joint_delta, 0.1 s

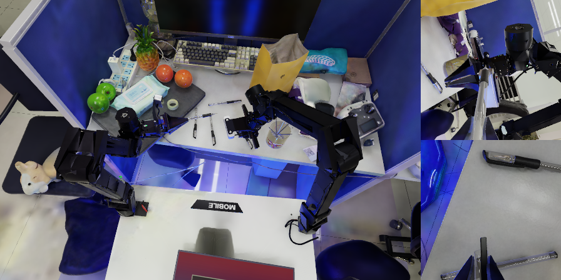R joints 31 104 73 -46 -17 -78, 302 -70 69, 2 35 -94, 93 32 14, 10. L joints -2 83 18 65 69 -68, 275 136 176, 33 -94 0, -31 -11 94, 8. Camera -176 14 894, 47 3 -88, 9 -100 1

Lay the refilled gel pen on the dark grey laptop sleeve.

R491563536454475490490 L498497498503497734492
